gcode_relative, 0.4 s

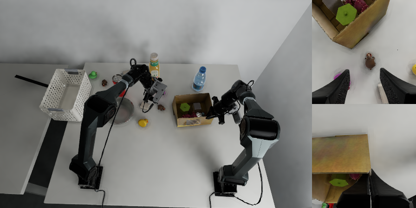R 287 -244 92, -7 42 -90, -99 -12 3, 3. L 391 13 94, -3 -40 -92, -85 50 -18, 57. Camera -167 -8 939, 52 3 -85, 5 -100 -1

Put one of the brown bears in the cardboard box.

T1 G91 G1 X0.0 Y0.0 Z0.0 A0.0 B0.0 C0.0 S0.0
T2 G91 G1 X0.1 Y0.1 Z-0.1 A0.0 B0.0 C0.0 S56.5
